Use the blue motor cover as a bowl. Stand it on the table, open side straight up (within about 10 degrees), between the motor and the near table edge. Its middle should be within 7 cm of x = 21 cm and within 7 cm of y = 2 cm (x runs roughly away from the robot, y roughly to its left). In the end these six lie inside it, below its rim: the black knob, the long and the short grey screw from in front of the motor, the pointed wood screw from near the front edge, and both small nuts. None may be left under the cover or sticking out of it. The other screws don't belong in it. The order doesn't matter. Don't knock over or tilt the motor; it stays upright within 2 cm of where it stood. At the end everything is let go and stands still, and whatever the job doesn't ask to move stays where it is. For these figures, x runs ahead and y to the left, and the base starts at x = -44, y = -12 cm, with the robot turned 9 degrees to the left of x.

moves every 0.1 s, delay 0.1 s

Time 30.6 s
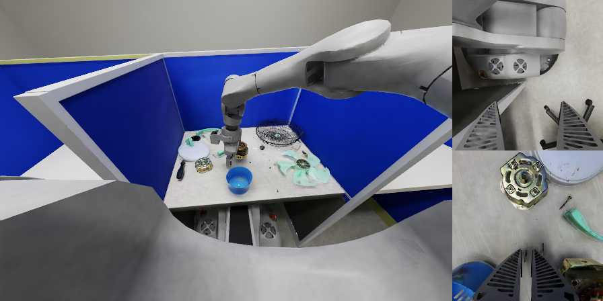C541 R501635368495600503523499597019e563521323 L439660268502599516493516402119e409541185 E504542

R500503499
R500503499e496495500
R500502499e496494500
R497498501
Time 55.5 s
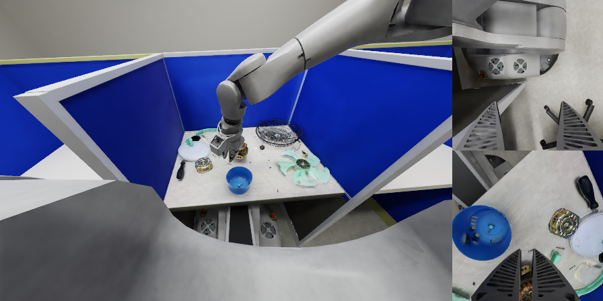C541 R499612367489595530415475547030e581500319 L439660268502599516493516402119e409541185 E504542

R498522540500484498509
R501533521491491495505e485535510
R503537508486496494500e477542511
R501537500485498495500
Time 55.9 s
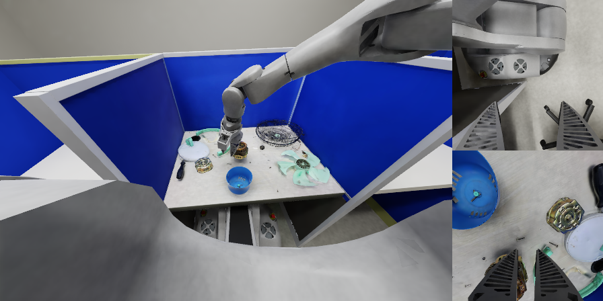C541 R502623377493598519409486539036e576510321 L439660268502599516493516402119e409541185 E504542

R499533497486499496500
R497529495487499496500
R496522495490499497500
R495517495492499498500
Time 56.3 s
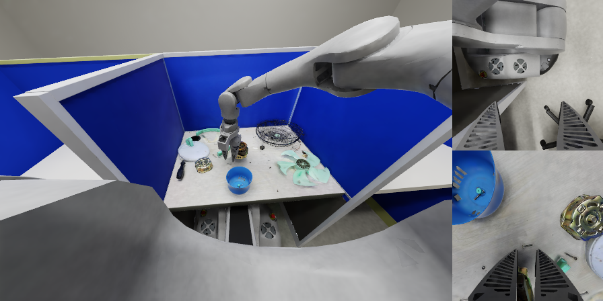C541 R503633377499600504409498541036e566523323 L439660268502599516493516402119e409541185 E504542

R495508496495499500500
R494503496
R496500496e499496500
R496499497e500495501
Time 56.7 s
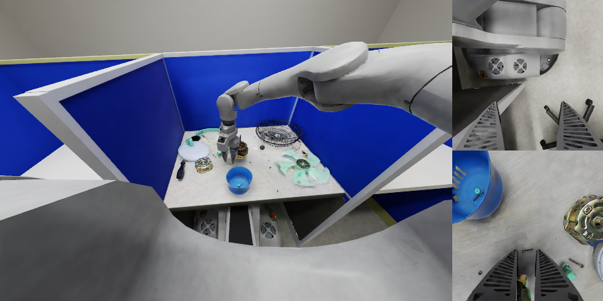C541 R503635376499600500409499541036e562527322 L439660268502599516493516402119e409541185 E504542

R498498500
R498498500
R498499499
R498499499
R498499499
R499499499
R499499499
hold
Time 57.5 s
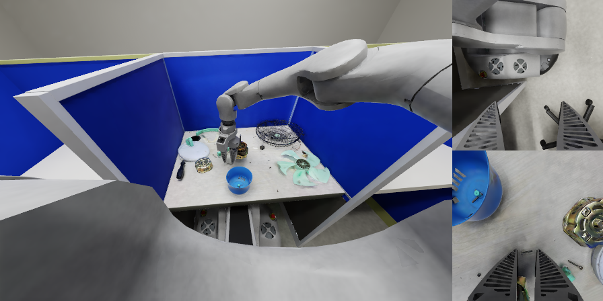C541 R502635376499600500408499540036e561526322 L439660268502599516493516402119e409541185 E504542

hold
R499500500
R500501500
R500503500
R500504499
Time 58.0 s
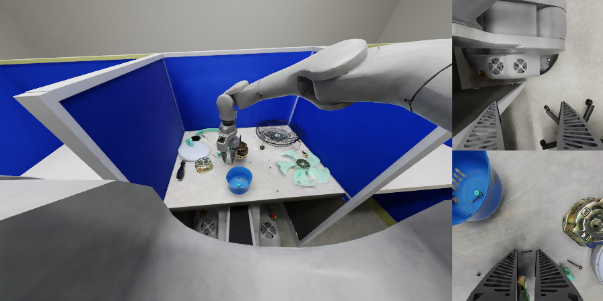C541 R502635376499600501408499540036e561526322 L439660268502599516493516402119e409541185 E504542

R500504499e498495500
R500504500e497494500
R498499502
R498500501
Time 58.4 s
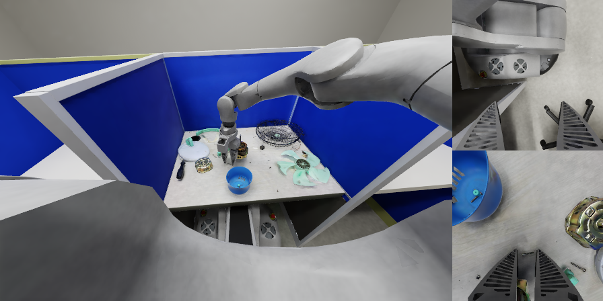C541 R502636376499600500408499540036e561525322 L439660268502599516493516402119e409541185 E504542

hold
R499502500
R500503500
R500504499
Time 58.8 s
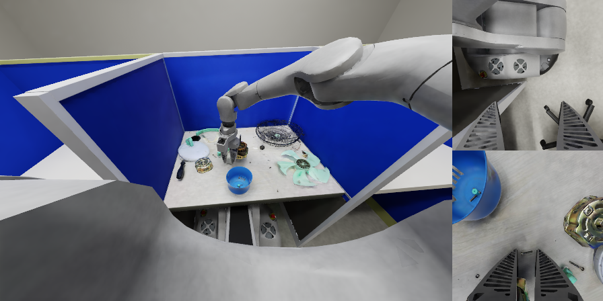C541 R502637376499600500408499540036e560525322 L439660268502599516493516402119e409541185 E504542

R500503499
R500503499
R500503499
R500503499
R500503500e497496500
R500503500e497496500
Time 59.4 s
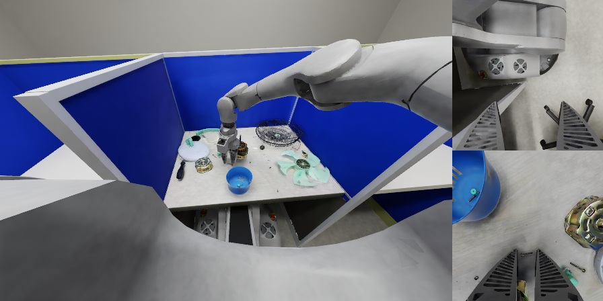C541 R503638376499600500409499540036e560526322 L439660268502599516493516402119e409541185 E504542

R498500501
R498501500
R500500500
hold
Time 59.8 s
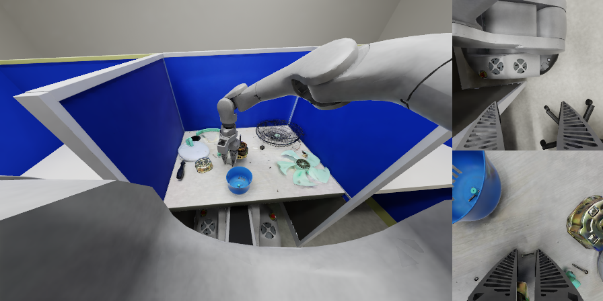C541 R503638376499600500408499540036e560525322 L439660268502599516493516402119e409541185 E504542

hold
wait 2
R499500501
R498500502
R499501501
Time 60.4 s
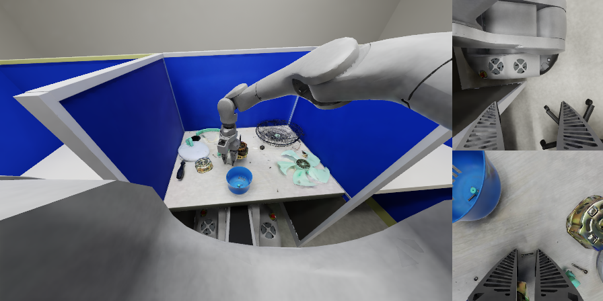C541 R502638377499600501408498540036e560525322 L439660268502599516493516402119e409541185 E504542

R499502499
R499501499
R499501499
R499501499
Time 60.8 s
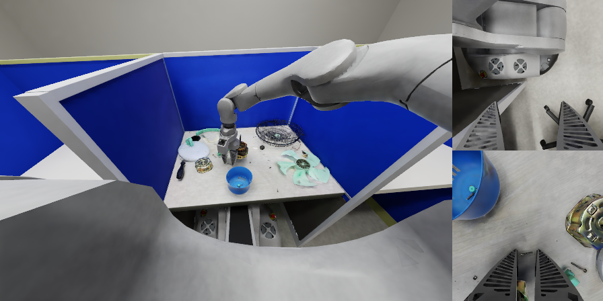C541 R502638377499600501408499540036e559525322 L439660268502599516493516402119e409541185 E504542

R499501499
R499501499
R499501499
R499501499
R499501499
R499501499500500499495
R499501499500500499495
R499501499500500500495
R501501499500501500495
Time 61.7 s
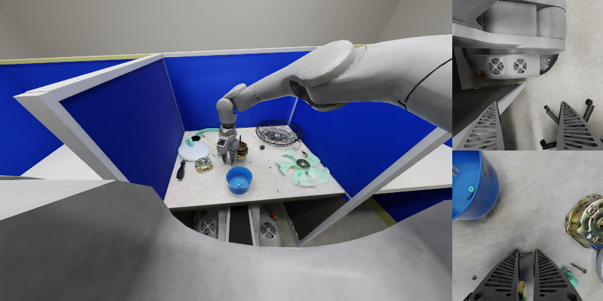C541 R502638377499600501408499540031e559525322 L439660268502599516493516402119e409541185 E504542

R501501499500501500495
R500501499500500500495
R500501499500500500495
R500501500500500500495
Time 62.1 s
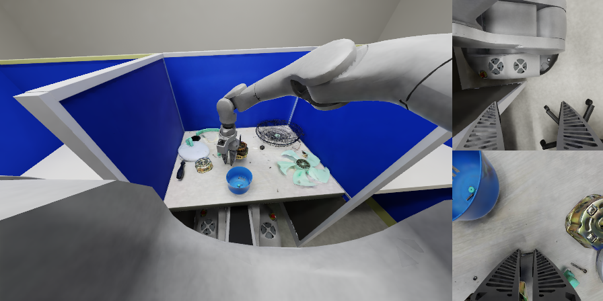C541 R502638377499600501408499540023e559525322 L439660268502599516493516402119e409541185 E504542

R500500500500500500495
R500500500500500500495
R500500500500500500495
R500500500500500500508
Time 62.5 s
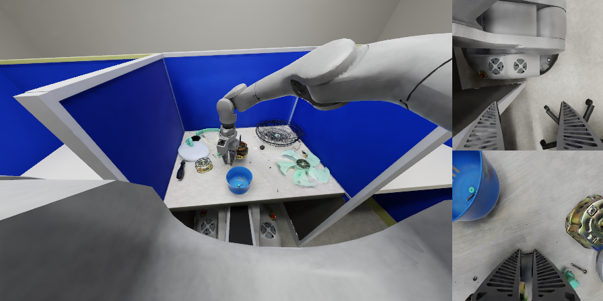C541 R502638376499600501408499540023e559525322 L439660268502599516493516402119e409541185 E504542

hold
hold
hold
R499494499
R499487498
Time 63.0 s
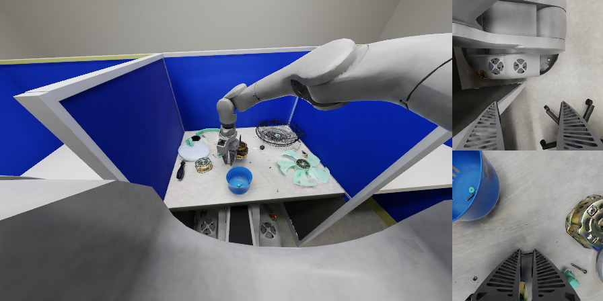C541 R502638376499600500408499539023e560522322 L439660268502599516493516402119e409541185 E504542

R497474499504501501500
R495465500507501503500
R496454501510501504500
R496449501512501505500
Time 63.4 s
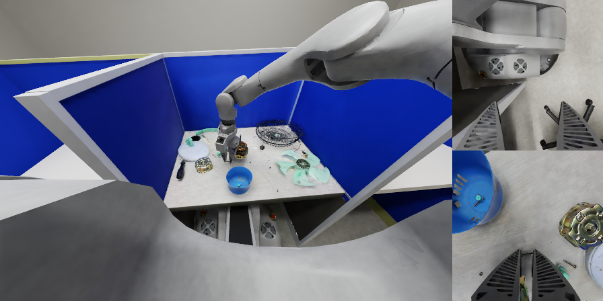C541 R500625374495599510408492539023e567507321 L439660268502599516493516402119e409541185 E504542

R502452485508499503500
R509459470504498501500
R514474458498497499500e526471489
R518486451495497498500e523484491
